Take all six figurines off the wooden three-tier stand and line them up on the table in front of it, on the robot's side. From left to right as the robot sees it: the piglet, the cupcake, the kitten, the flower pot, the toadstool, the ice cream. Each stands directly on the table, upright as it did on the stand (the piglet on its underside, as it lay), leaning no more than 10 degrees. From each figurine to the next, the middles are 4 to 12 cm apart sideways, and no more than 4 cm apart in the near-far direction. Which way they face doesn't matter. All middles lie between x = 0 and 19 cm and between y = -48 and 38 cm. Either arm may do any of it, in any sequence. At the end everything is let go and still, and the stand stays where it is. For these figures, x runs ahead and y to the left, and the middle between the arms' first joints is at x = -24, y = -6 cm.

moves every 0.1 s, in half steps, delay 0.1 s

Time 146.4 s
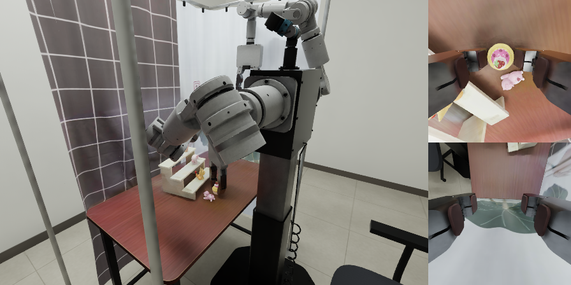C521 R551545584498600497420500560101e605444525 L504663495499600500540500408055e463577429

L500504498
L500504500
L500504500
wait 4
L498500500500500500528
L498500500500500500528
L500500500500500500508
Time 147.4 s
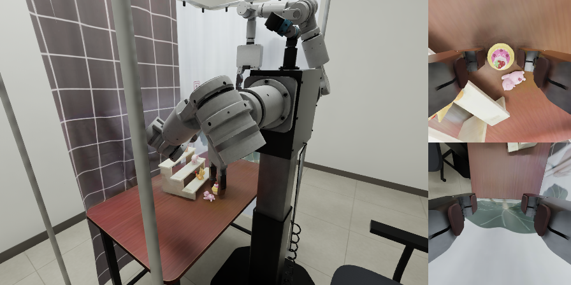C521 R551545584498600497420500560101e605444525 L503664495499600500540501408082e463577429

hold
hold
hold
L500466500
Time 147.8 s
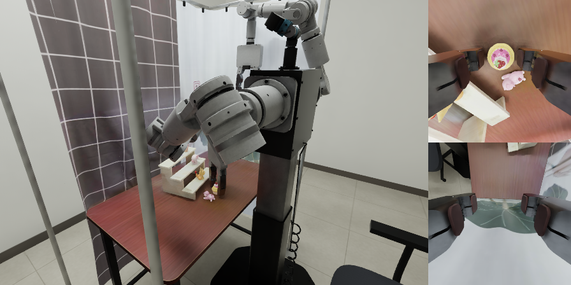C521 R551545584498600497420500560101e605444525 L503664495499600500540501408081e463576429

L498434502
L490426510500510502500
L482424513501518504500
L477436518501524504500
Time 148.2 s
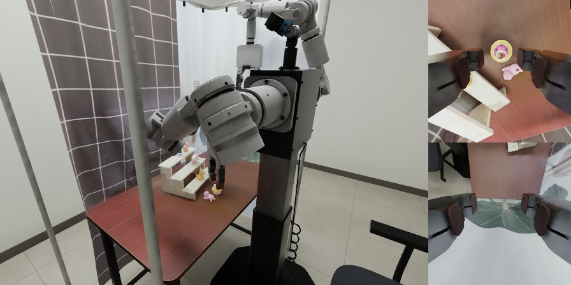C521 R551545584498600497420500560101e605444525 L501650495498600500535501406081e462569432

L473446521501532506500
L467454522499534506500
L464458525499534506500e505470515
L460462526501532506500e506478511
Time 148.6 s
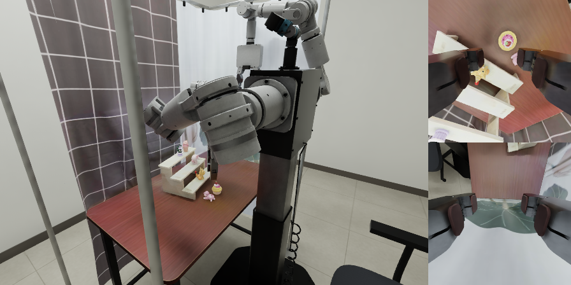C521 R551545584498600497420500560101e605444525 L494639500494600500508501400081e461560436

L464464527501532506500
L460466527499532506500
L458466528499532506500
L458466528501532506500e505484507
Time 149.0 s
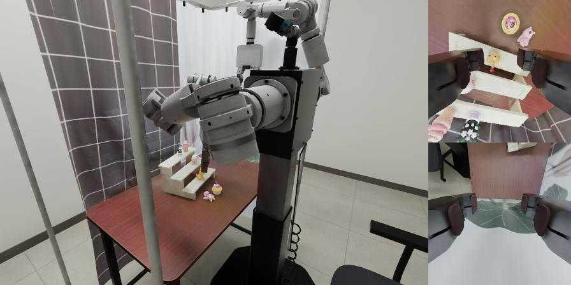C521 R551545584498600497420500560101e605444525 L485632505489599501483500401081e461554438

L460466527501532506500e507492507
L484482515500516502500
L498496502
hold
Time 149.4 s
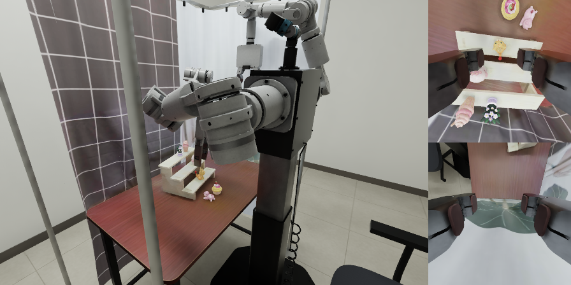C521 R551545584498600497420500560101e605444525 L481628509488599504469500405081e461552439

hold
L500512500500500500491
L498524500500500500491
L498526500
L500528500e514538498
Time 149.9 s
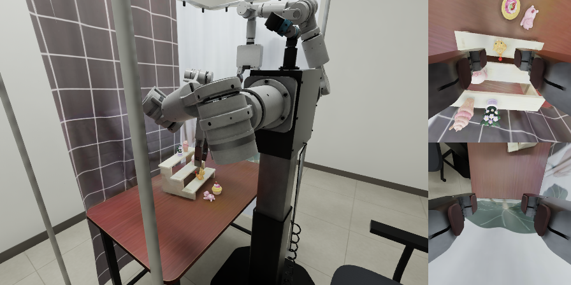C521 R551545584498600497420500560101e605444525 L481631509488599504469500405069e462554439

L498528498e516540497
L502530498
L502526500
L502518500
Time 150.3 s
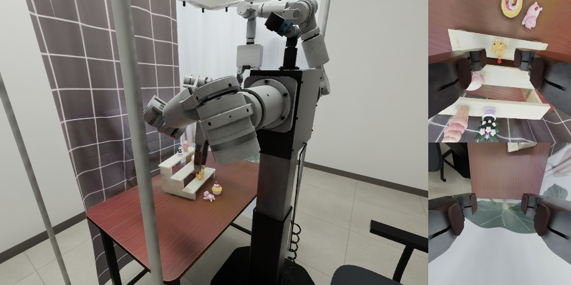C521 R551545584498600497420500560101e605444525 L480637509488599503470500405069e463560438

L500516498
L500518498e512522498
L500518500e514524498
L504516501
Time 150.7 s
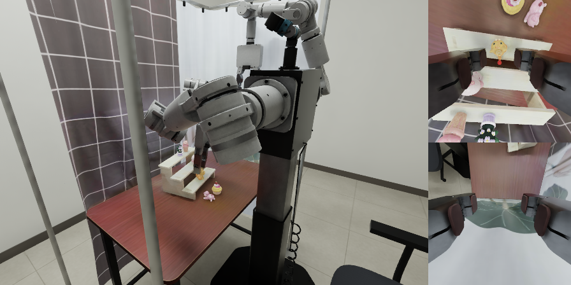C521 R551545584498600497420500560101e605444525 L479641509487599503470499405069e464563437

L502514500
L500514498
L500512498
L500510500
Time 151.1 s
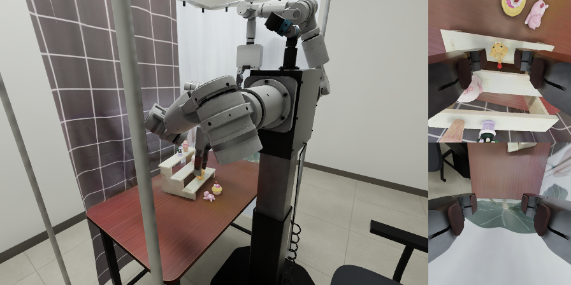C521 R551545584498600497420500560101e605444525 L480643509488599503470500405069e464565437

L500508500
L500508500
L500508500
L500506500
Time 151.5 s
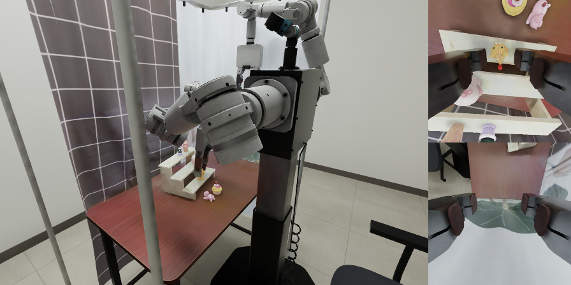C521 R551545584498600497420500560101e605444525 L480645509488599504469500405069e465566436

L500506500e508512501
L500506500e508512501
L502506500
L500504500
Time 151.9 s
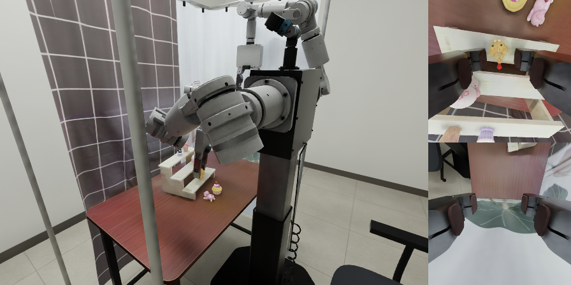C521 R551545584498600497420500560101e605444525 L479647509487599503470499405069e465568436

L500504500
L500506500
L500506500
L502504500
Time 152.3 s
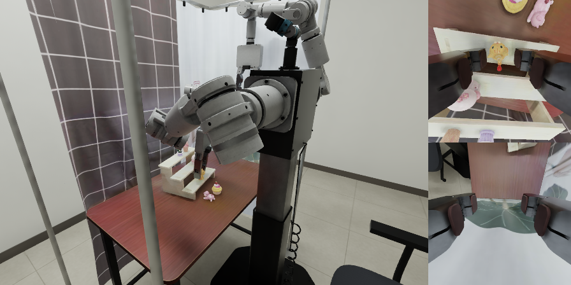C521 R551545584498600497420500560101e605444525 L480647509488599504470500405069e465568436

L502504500
L500504500
L500506498
L500506498
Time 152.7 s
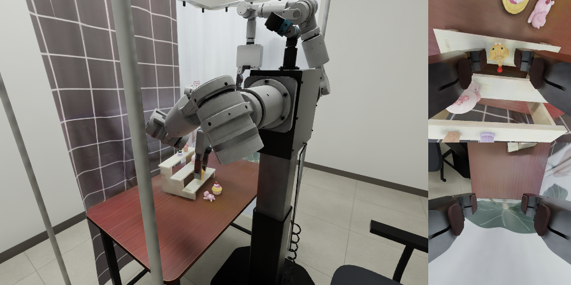C521 R551545584498600497420500560101e605444525 L480648509488599503470500405069e466569436

hold
hold
hold
hold
L500500500500500500469
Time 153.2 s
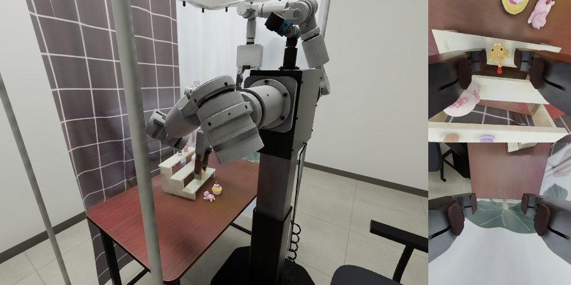C521 R551545584498600497420500560101e605444525 L480649509488599503470500405069e466569435

L500500500500500500469
hold
L500500500500500500505
L500500500500500500505
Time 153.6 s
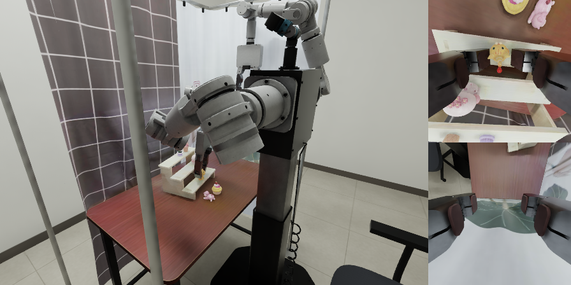C521 R551545584498600497420500560101e605444525 L480649509488599503470500405039e466569435

hold
L500500500500500500506
hold
hold
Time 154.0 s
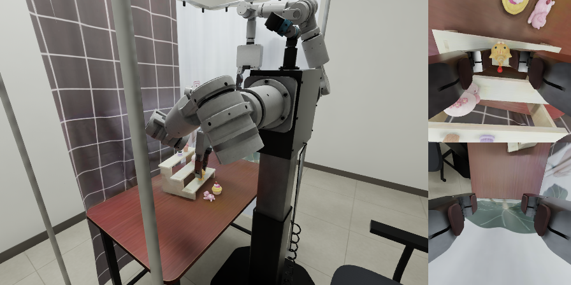C521 R551545584498600497420500560101e605444525 L480649509488599503470500405037e466568436

hold
L504482501
L506466501
L520464498
L534466498
L522480500
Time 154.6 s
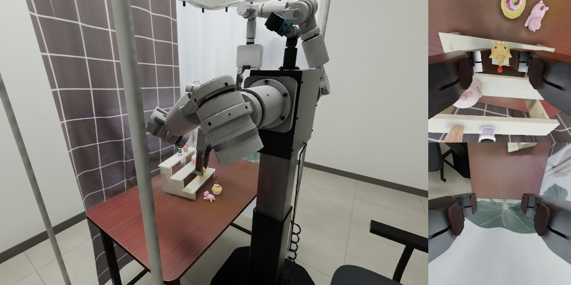C521 R551545584498600497420500560101e605444525 L484643508488599503469499405037e467567437

L507494503
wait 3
L500500500500502500500e500500500
L502502500500506500500e500500500
L504502501498512498500e500500500
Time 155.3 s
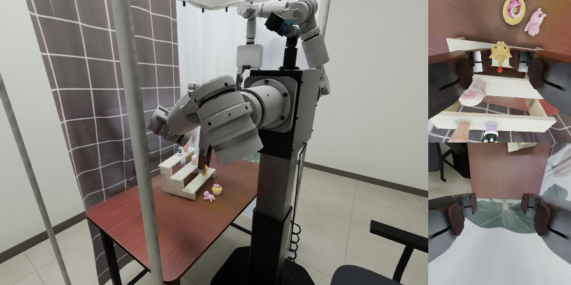C521 R551545584498600497420500560101e605444525 L485642509488599504468500405037e468566438

L506504501498520498500e500502500
L510504500498524498500e500504498
L512506500498528498500e500504498
L514506499498534498500e499506496
